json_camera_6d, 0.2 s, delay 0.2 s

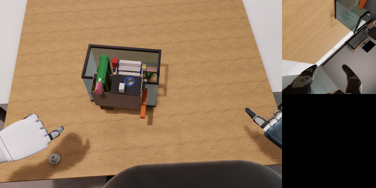R 284 52 661, -29 -45 84, -75 -44 -50, 45, tips 11 88 175, 12 148 182, -3 97 122, -22 100 124, -41 101 123. L -229 98 672, 15 -13 98, 91 -38 -19, 44, tips -10 91 176, -11 150 186, 4 98 123, 23 100 124, 41 103 123. Camera 886, 0 -45 -89
{"right": {"position": [0.284, 0.052, 0.661], "rotation": [-0.593, 0.777, 0.211, -0.750, -0.438, -0.496], "gripper": 0.045, "thumb": [0.011, 0.088, 0.175], "index": [0.012, 0.148, 0.182], "middle": [-0.003, 0.097, 0.122], "ring": [-0.022, 0.100, 0.124], "little": [-0.041, 0.101, 0.123]}, "left": {"position": [-0.229, 0.098, 0.672], "rotation": [-0.397, -0.916, -0.059, 0.906, -0.381, -0.187], "gripper": 0.044, "thumb": [-0.010, 0.091, 0.176], "index": [-0.011, 0.150, 0.186], "middle": [0.004, 0.098, 0.123], "ring": [0.023, 0.100, 0.124], "little": [0.041, 0.103, 0.123]}}

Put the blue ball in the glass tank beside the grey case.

{"right": {"position": [0.284, 0.052, 0.660], "rotation": [-0.594, 0.776, 0.212, -0.750, -0.438, -0.497], "gripper": 0.049, "thumb": [0.011, 0.088, 0.175], "index": [0.012, 0.148, 0.182], "middle": [-0.003, 0.097, 0.122], "ring": [-0.022, 0.100, 0.124], "little": [-0.041, 0.101, 0.123]}, "left": {"position": [-0.242, 0.115, 0.679], "rotation": [-0.450, -0.892, -0.039, 0.884, -0.438, -0.167], "gripper": 0.049, "thumb": [-0.010, 0.091, 0.176], "index": [-0.011, 0.150, 0.186], "middle": [0.004, 0.098, 0.123], "ring": [0.023, 0.100, 0.124], "little": [0.041, 0.103, 0.123]}}
